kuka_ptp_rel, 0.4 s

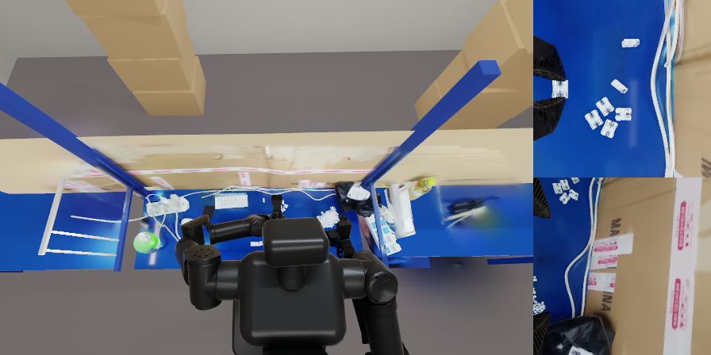R joints 59 -10 -2 -143 -6 25 3, 263 -221 183, 80 13 -59, 15 -99 -1, 95. L joints -32 29 -85 -103 98 9 74, 291 11 38, 34 -2 -94, -4 -100 0, 19. Camera 15 55 1390, 34 0 -94, -2 -100 -1

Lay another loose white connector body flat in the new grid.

L: PTP_REL {A1 -12.07, A2 16.64, A3 -7.15, A4 -9.59, A5 -18.20, A6 30.05, A7 -33.97}
L: GRIP(13.0)
